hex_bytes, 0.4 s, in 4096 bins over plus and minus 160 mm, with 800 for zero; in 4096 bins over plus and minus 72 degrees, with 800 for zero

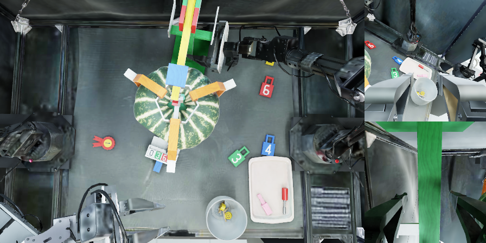R 26 729 306, -92 34 19, -20 2 -98, 61. L -40 490 -149, 93 35 9, 24 -43 -87, 34. Camera 853, 0 100 9, 100 0 0

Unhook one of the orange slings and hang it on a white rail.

81C80F68480080080000D800800800800800800746
